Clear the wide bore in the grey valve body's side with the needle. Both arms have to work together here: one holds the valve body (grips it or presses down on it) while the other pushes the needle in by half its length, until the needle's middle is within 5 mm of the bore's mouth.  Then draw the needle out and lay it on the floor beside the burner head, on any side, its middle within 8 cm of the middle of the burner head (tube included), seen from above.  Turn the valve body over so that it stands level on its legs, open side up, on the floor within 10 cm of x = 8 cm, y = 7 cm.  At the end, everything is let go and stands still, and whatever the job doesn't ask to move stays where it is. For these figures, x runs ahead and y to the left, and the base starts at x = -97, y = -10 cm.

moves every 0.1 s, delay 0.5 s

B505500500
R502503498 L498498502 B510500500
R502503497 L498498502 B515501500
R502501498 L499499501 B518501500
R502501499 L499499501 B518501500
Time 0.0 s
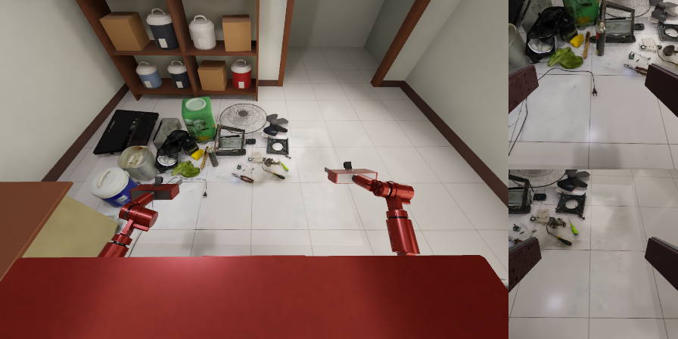C554 R600673376500568573600498501094e603632253 L397682365500565576600499501094e394634238 E500554

R502502499 L498498501 B518501500
B518501500
B518501500
B519502500
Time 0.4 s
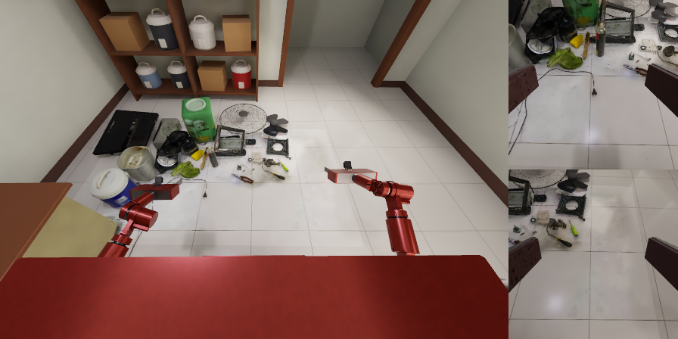C554 R600673376500568573600498501094e603632253 L397682365500565576600499501094e394634238 E500554

B519502500
B519502500
B519502500
B518501500
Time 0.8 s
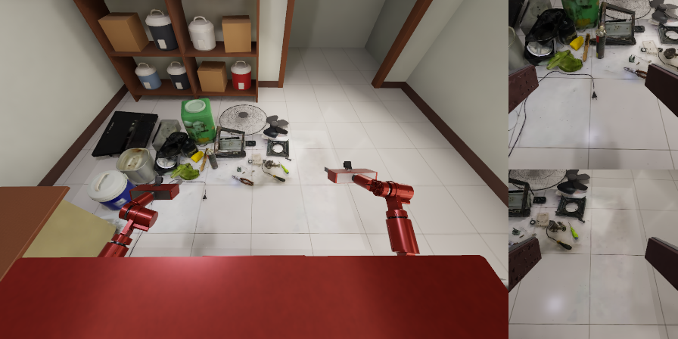C554 R600673376500568573600498501094e603632253 L397682365500565576600499501094e394634238 E500554

B518501500
B518501500
B519502500
B519502500
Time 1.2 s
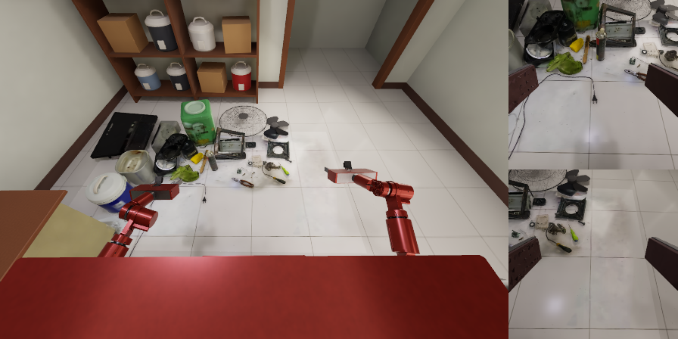C554 R600673376500568573600498501094e603632253 L397682365500565576600499501094e394634238 E500554

B519502500
B519502500
B518501500
B518501500
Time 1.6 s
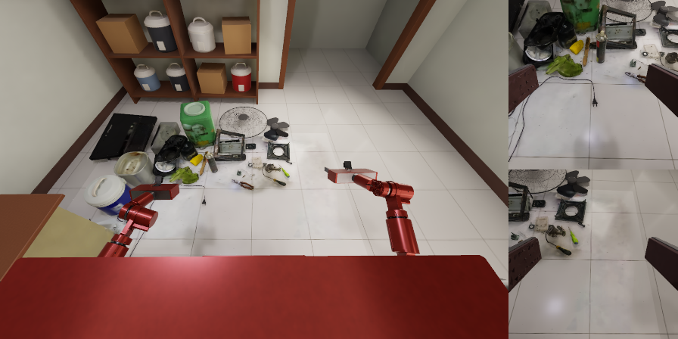C554 R600673376500568573600498501094e603632253 L397682365500565576600499501094e394634238 E500554

B518501500
B518502500
B519502500
B519502500
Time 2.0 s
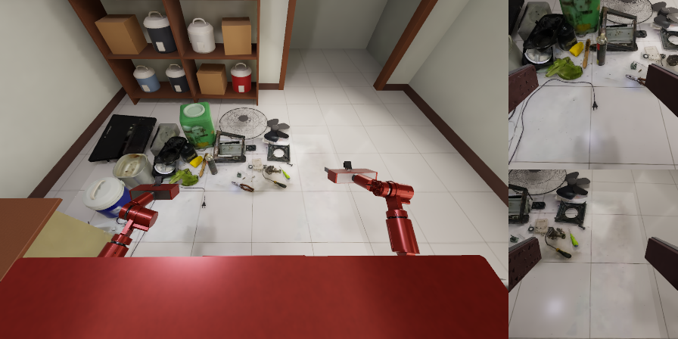C554 R600673376500568573600498501094e603632253 L397682365500565576600499501094e394634238 E500554

B519502500
B519501500
B518501500
B518501500
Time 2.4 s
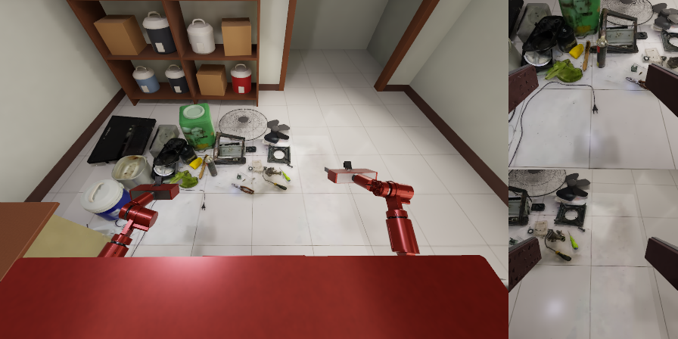C554 R600673376500568573600498501094e603632253 L397682365500565576600499501094e394634238 E500554

B518502500
B518502500
B519502500
B519502500
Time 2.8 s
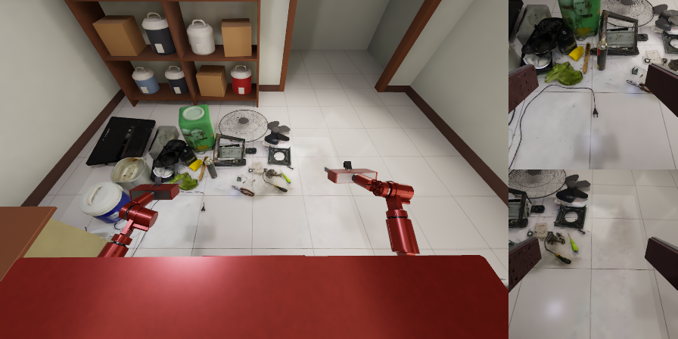C554 R600673376500568573600498501094e603632253 L397682365500565576600499501094e394634238 E500554

B519501500
B519501500
B518501500
B518502500
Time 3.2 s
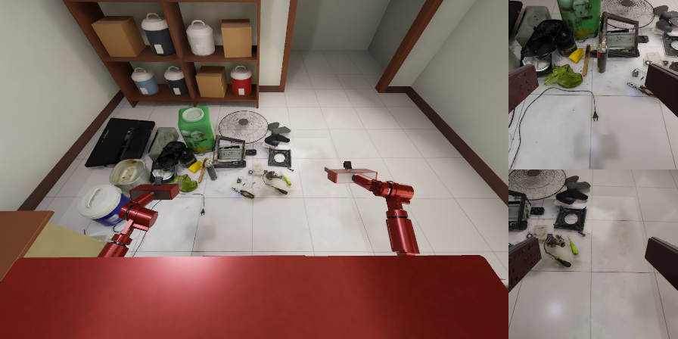C554 R600673376500568573600498501094e603632253 L397682365500565576600499501094e394634238 E500554

B518502500
B519502500
B519502500
B519501500
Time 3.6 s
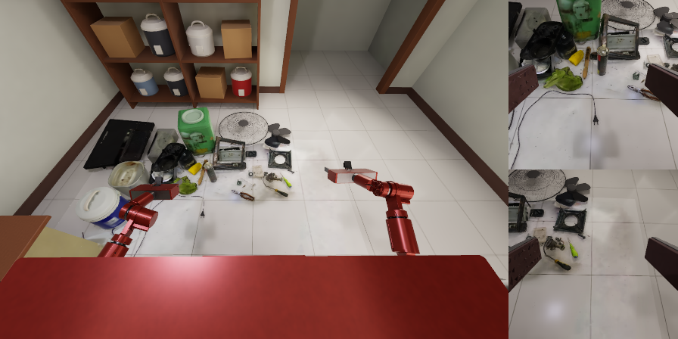C554 R600673376500568573600498501094e603632253 L397682365500565576600499501094e394634238 E500554

B519501500
B518501500
B518502500
B518502500
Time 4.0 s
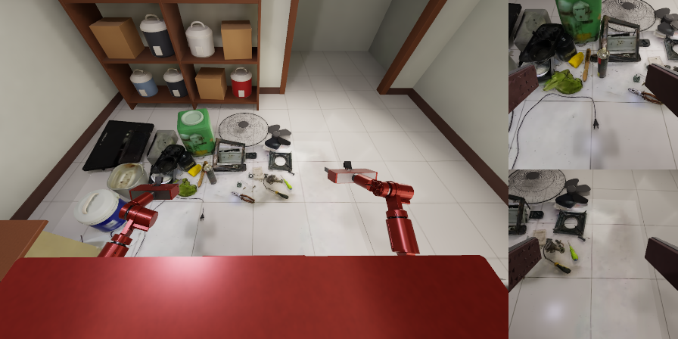C554 R600673376500568573600498501094e603632253 L397682365500565576600499501094e394634238 E500554

B518502500
B519502500
B519501500
B519501500
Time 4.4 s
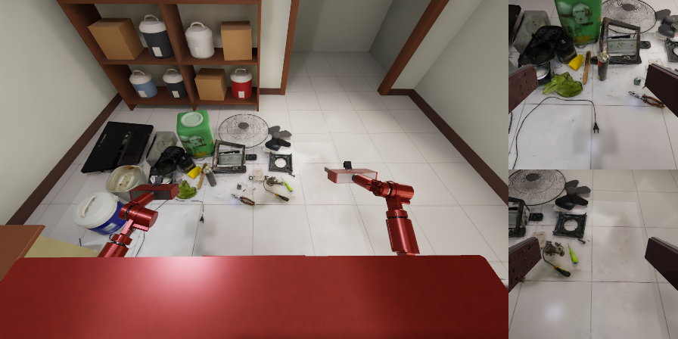C554 R600673376500568573600498501094e603632253 L397682365500565576600499501094e394634238 E500554

B519501500
B518502500
B518502500
B518502500
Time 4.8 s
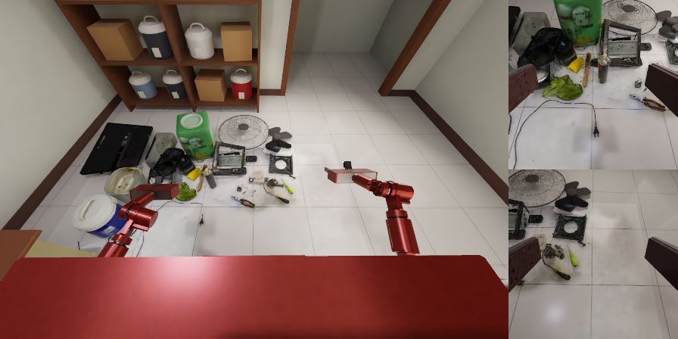C554 R600673376500568573600498501094e603632253 L397682365500565576600499501094e394634238 E500554

B519501500
B519501500
B519501500
B519502500
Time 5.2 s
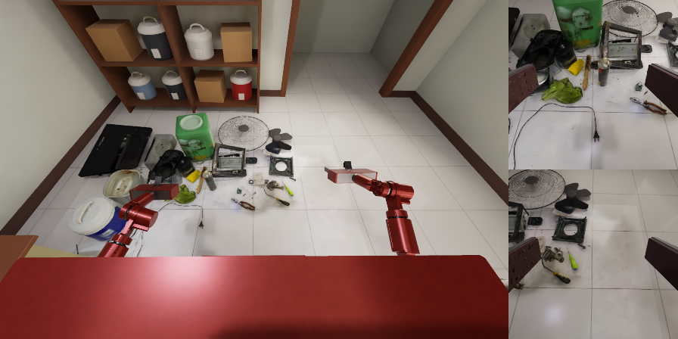C554 R600673376500568573600498501094e603632253 L397682365500565576600499501094e394634238 E500554

B518502500
B518502500
B518502500
B518501501
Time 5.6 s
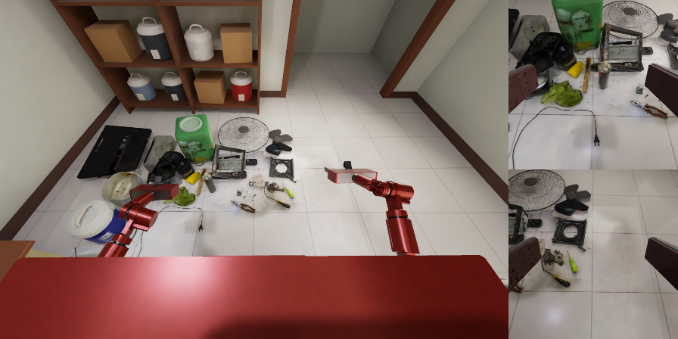C554 R600673376500568573600498501094e603632253 L397682365500565576600499501094e394634238 E500554

B519501500
B519501500
B519502500
B519502500
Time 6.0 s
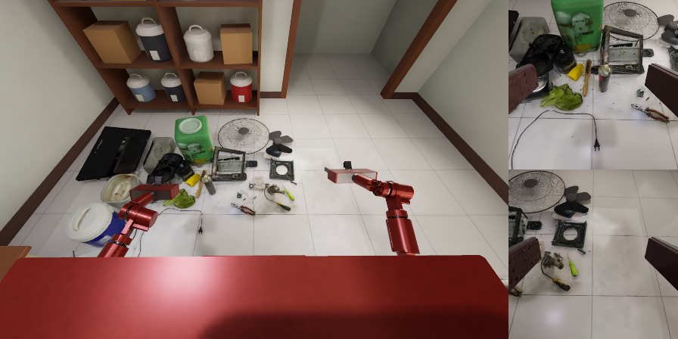C554 R600673376500568573600498501094e603632253 L397682365500565576600499501094e394634238 E500554

B518502500
B518502500
B518501500
B518501500
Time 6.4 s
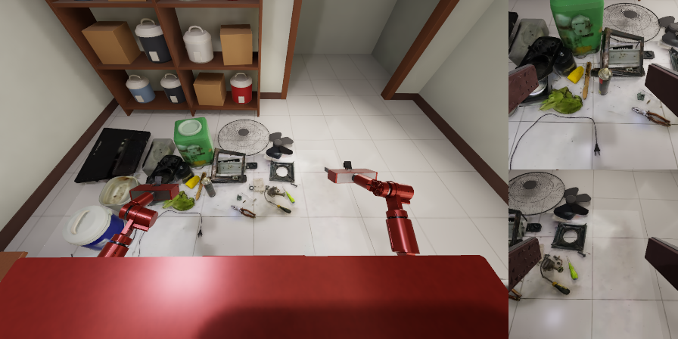C554 R600673376500568573600498501094e603632253 L397682365500565576600499501094e394634238 E500554

B519501500
B519502500
B519502500
B519502500
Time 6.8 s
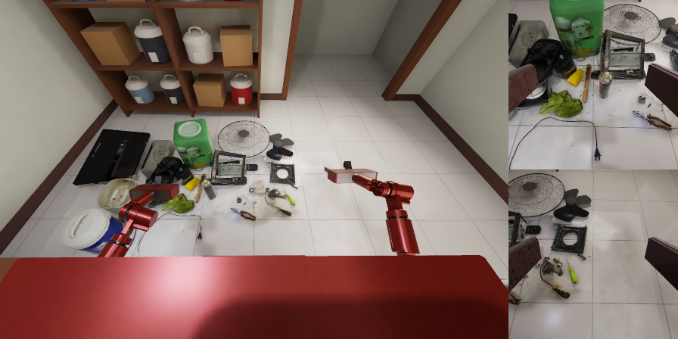C554 R600673376500568573600498501094e603632253 L397682365500565576600499501094e394634238 E500554

B518501500
B518501500
B518501500
B519502500
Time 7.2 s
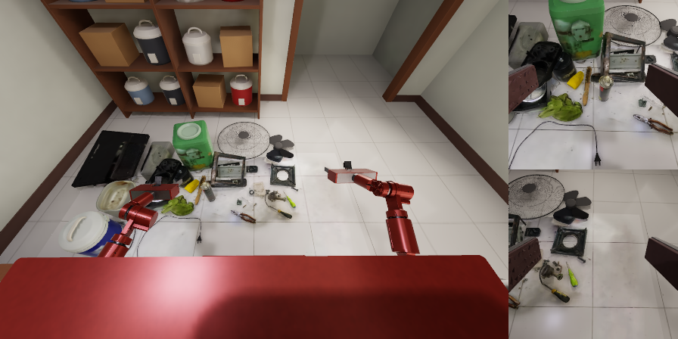C554 R600673376500568573600498501094e603632253 L397682365500565576600499501094e394634238 E500554

B519502500
B519502500
B519502500
B518501500
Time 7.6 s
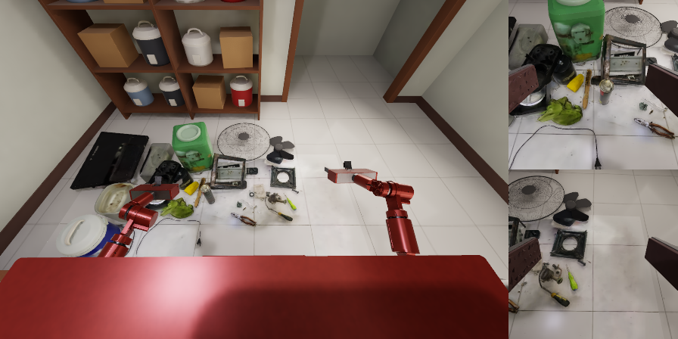C554 R600673376500568573600498501094e603632253 L397682365500565576600499501094e394634238 E500554

B518501500
B518501500
B518502500
B519502500
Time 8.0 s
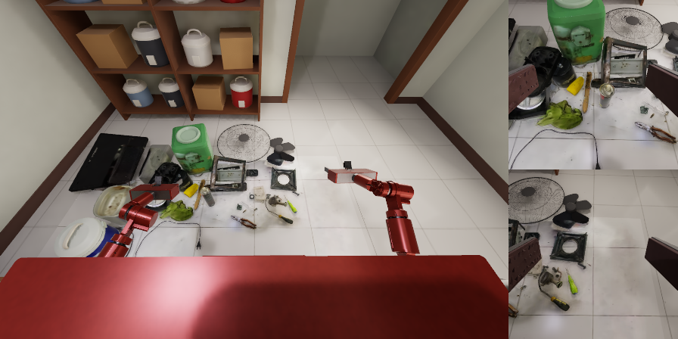C554 R600673376500568573600498501094e603632253 L397682365500565576600499501094e394634238 E500554

B519502500
B519502500
B519501500
B518501500
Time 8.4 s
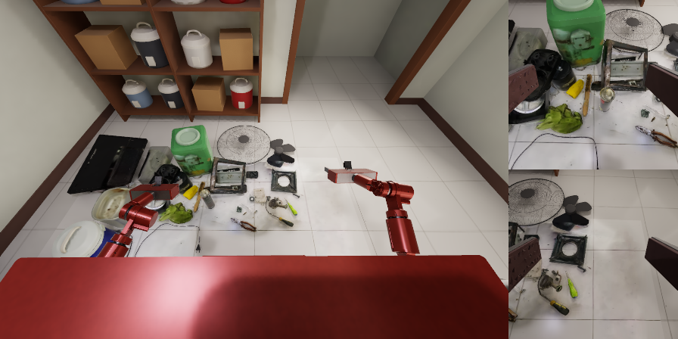C554 R600673376500568573600498501094e603632253 L397682365500565576600499501094e394634238 E500554

B518501500
B518502500
B518502500
B519502500
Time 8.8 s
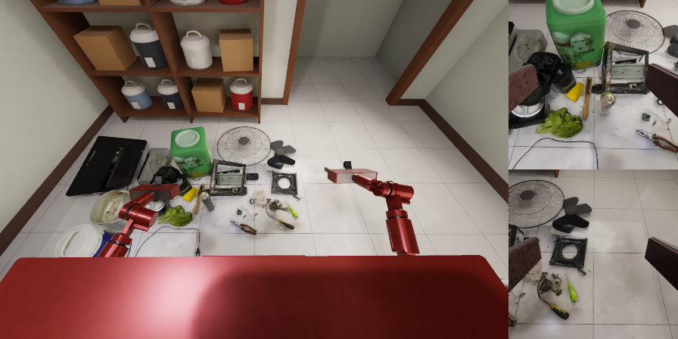C554 R600673376500568573600498501094e603632253 L397682365500565576600499501094e394634238 E500554

B519501500
B519501500
B519501500
B518502500
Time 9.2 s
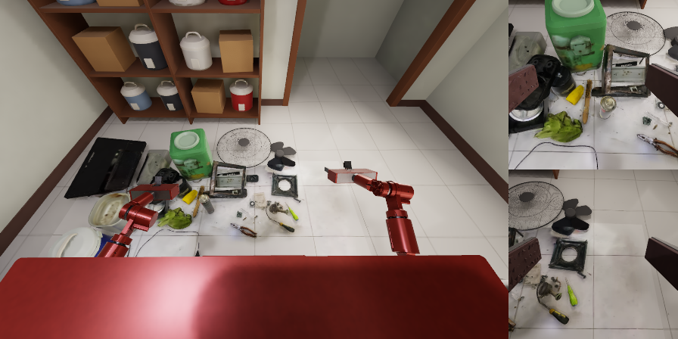C554 R600673376500568573600498501094e603632253 L397682365500565576600499501094e394634238 E500554

B518502500
B518502500
B519502500
B519501500
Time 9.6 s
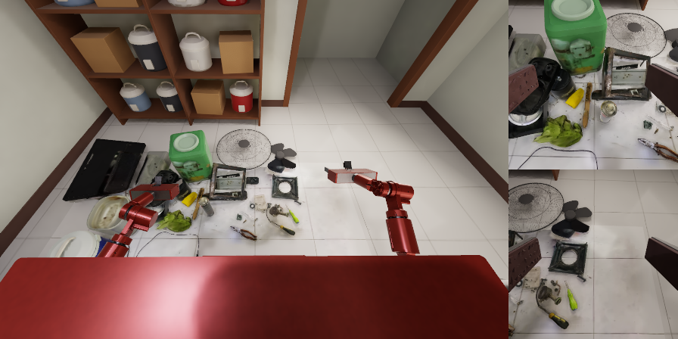C554 R600673376500568573600498501094e603632253 L397682365500565576600499501094e394634238 E500554

B519501500
B519501500
B518502500
B518502500
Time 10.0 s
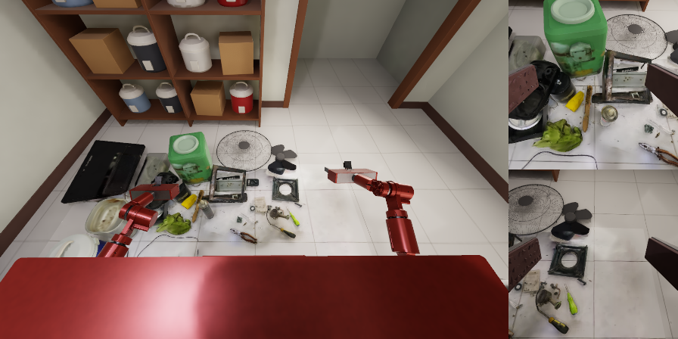C554 R600673376500568573600498501094e603632253 L397682365500565576600499501094e394634238 E500554

B518502500
B518501500
B519501500
B519501500
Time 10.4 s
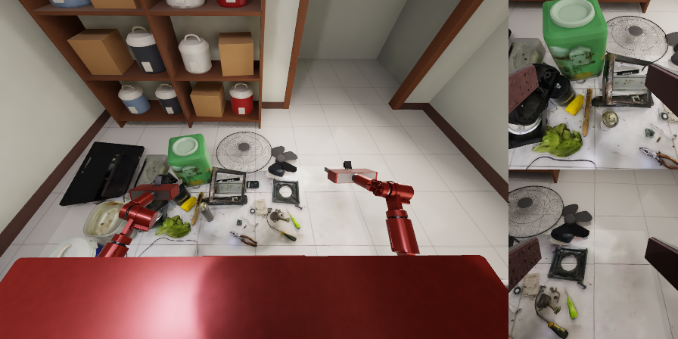C554 R600673376500568573600498501094e603632253 L397682365500565576600499501094e394634238 E500554

B519502500
B519502500
B518502500
B518502500
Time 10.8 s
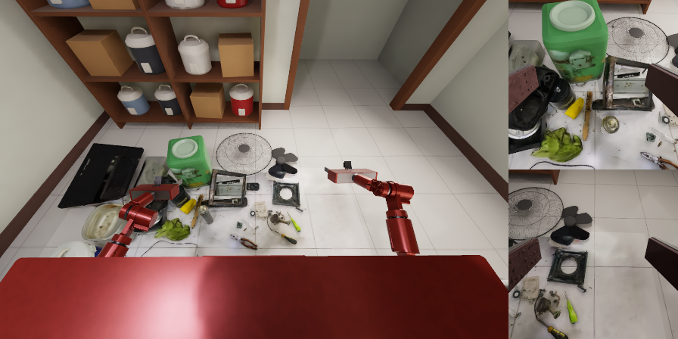C554 R600673376500568573600498501094e603632253 L397682365500565576600499501094e394634238 E500554

B518501500
B518501500
B519501500
B519502500
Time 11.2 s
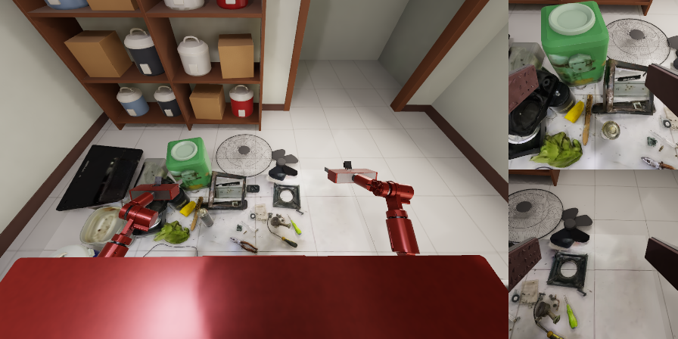C554 R600673376500568573600498501094e603632253 L397682365500565576600499501094e394634238 E500554

B519502500
B519502500
B518502500
B513501500
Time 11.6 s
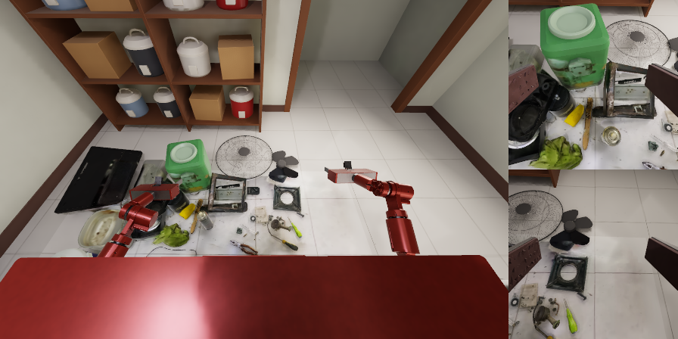C554 R600673376500568573600498501094e603632253 L397682365500565576600499501094e394634238 E500554

B508501500
hold
hold
hold
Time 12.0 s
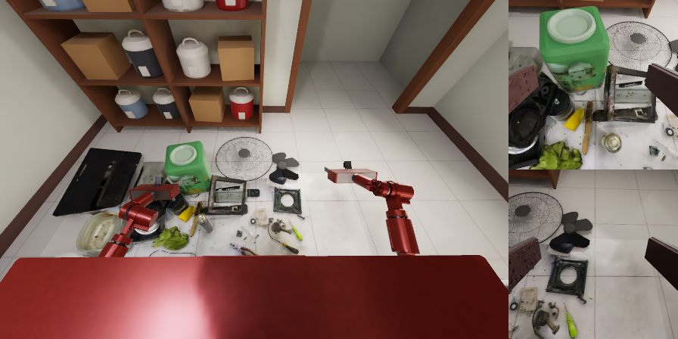C554 R600673376500568573600498501094e603632252 L397682365500565576600499501094e394634237 E500554

hold
R482498485496499500500 L522495491495500500500
R465496471491498500500 L544490481491500500500
R456497465489497500500 L552488479490500499500
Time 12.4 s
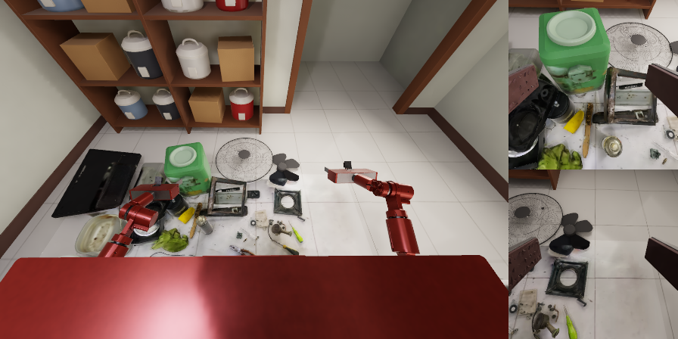C554 R600673376500568573600498501094e602632252 L397682365500565576600499501094e396635238 E500554

R456497464489497499500 L549489479490500499500
R456496465490497499500 L550487479490500500500
R457496466490497500500 L551487478489500500500e521497516
R458496466490497500500 L552487479489500499500e515497520
R457496467490497500500 L550487479490501500500
R457496467490497500500 L552487479490501500500
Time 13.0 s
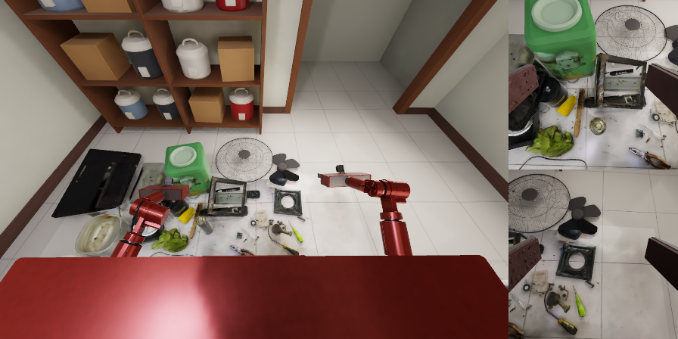C554 R584672363499578562600498505094e595633251 L415678356500575566600499501094e406635240 E500554

R458495467490497500500 L552487478489500500500e526490523
R457495465490497500500 L551486479489500499500e521489526
R455495464490497500500 L548487480490501500500
R456495465490497500500e482494508 L550487480490500500500
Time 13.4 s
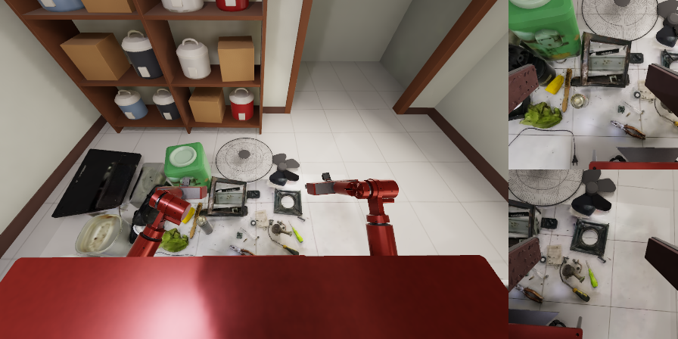C554 R568671349497586551600498509094e585633250 L434673348500584554600499500094e416633246 E500554

R457495466490497499500e486494512 L552486479490500499500e504483544
R477497482494498499500 L528491489495501500500e498490529
R493498496 L505497498
hold
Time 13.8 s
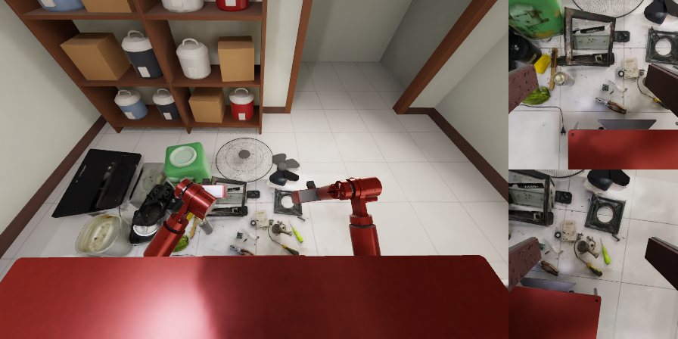C554 R548669332495593535599500515094e574631251 L458667337501592538600499500094e428628257 E500554

hold
R500507500e501507500 L500507500e500506501
R500514500e501514500 L500514500e500513501
R501518500e500518499 L500518500e501518500
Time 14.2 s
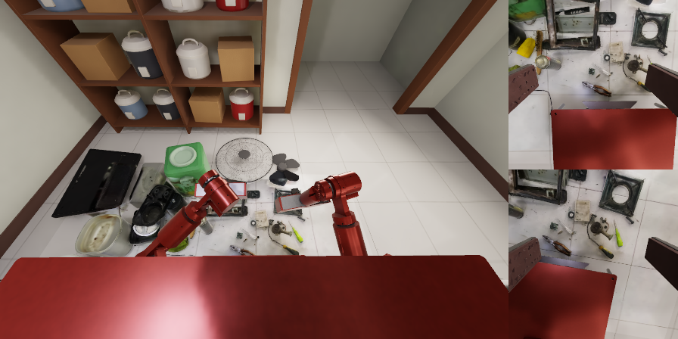C554 R537668324495596527598501517094e569630253 L472663332502595530600498500094e432624267 E500554

R500518500e500518499 L500518500e501518500
R500518500e500518500 L500518500e500518501
R500518500e501518500 L500518500e500518501
R500518500e500518500 L500518500e501517500
R500518500e500518500 L500518500e501517500
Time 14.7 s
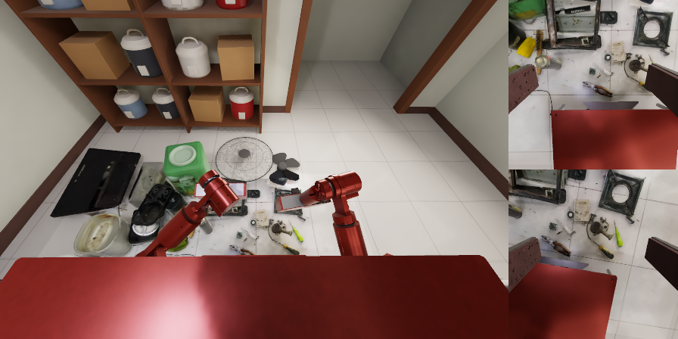C554 R537668324495596527599501517094e569629254 L472663332502595530600498500094e431624267 E500554

R500518500e500518500 L501518500e501517501
R500518500e500518500 L501518500e501518501
R500518500e500518500 L500517500e500518501
R500518500e500518500 L500517500e500517500
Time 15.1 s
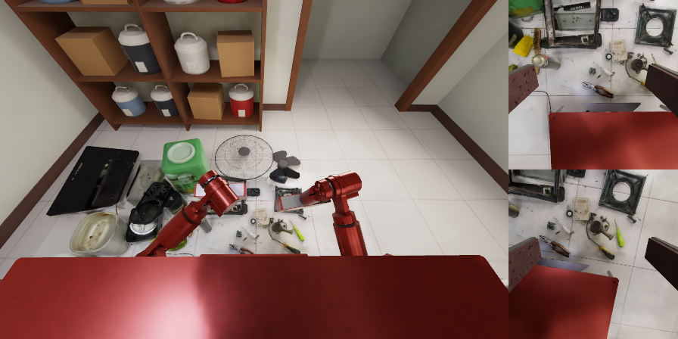C554 R537668324495596527599501517094e569629254 L472663332502595530600498500094e431624267 E500554

R500518500e500518500 L500518500e501517500
R500518500e500518500 L500518500e500518500
R500518500e500518500 L500518500e500518500
R500518500e500518500 L500518500e501518500
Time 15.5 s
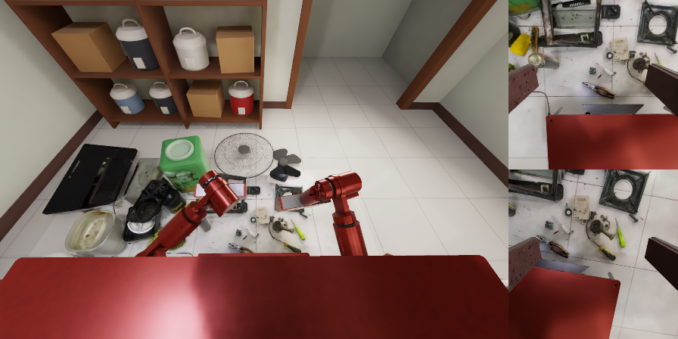C554 R537668324495596527599501517094e569629254 L472664332502595530600498500094e431624267 E500554

R500518500e500518500 L500518500e500518500
R500518500e500518500 L500518500e500517501
R500518500e500518500 L500518500e500517500
R500517500e500518500 L501518500e501517500
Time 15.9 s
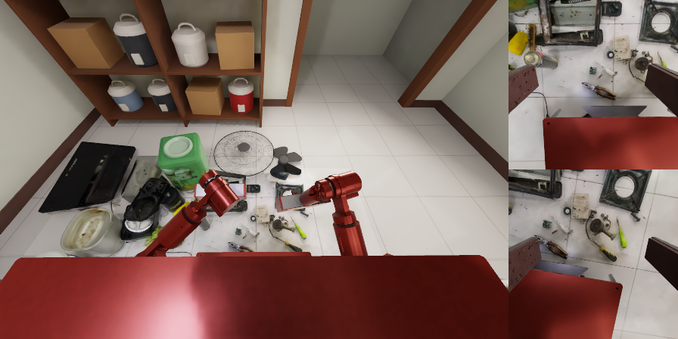C554 R537668324495596527599501517094e569629254 L472664332502595530600498500094e431624267 E500554

R500518500e500518500 L501518500e501517501
R500518500e500518500 L500517500e500518501
R500518500e500518500 L500517500e500518500
R500518500e500518500 L500518500e501518500
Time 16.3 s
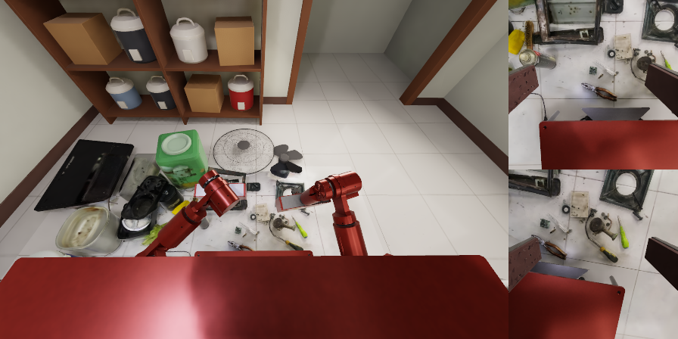C554 R537668324495596527599501517094e569629254 L472664332502595530600498500094e431624267 E500554

R500518500e500518500 L500518500e501518500
R500518500e500518500 L500518500e500518500
R500517500e500518500 L500518500e500517501
R500517500e500518500 L500518500e500517500
